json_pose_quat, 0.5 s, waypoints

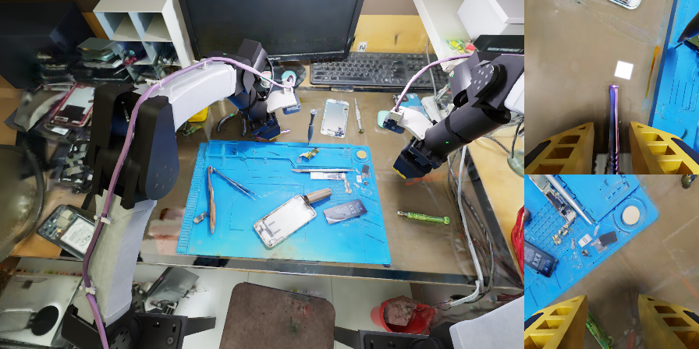R 364 -270 81, 9 25 -96, 79 -61 -8, 42. L 493 14 22, 13 -48 -87, -96 -26 0, 27. Camera 59 3 546, 48 6 -87, 7 -100 -3
{"right": {"position": [0.364, -0.270, 0.081], "rotation": [0.091, -0.891, -0.434, -0.097], "gripper": 0.042}, "left": {"position": [0.493, 0.014, 0.022], "rotation": [0.156, 0.768, -0.586, 0.206], "gripper": 0.027}}

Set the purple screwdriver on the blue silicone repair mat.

{"right": {"position": [0.272, -0.338, 0.090], "rotation": [0.116, -0.769, -0.612, -0.143]}, "left": {"position": [0.494, 0.014, 0.024], "rotation": [0.156, 0.767, -0.586, 0.208], "gripper": 0.026}}
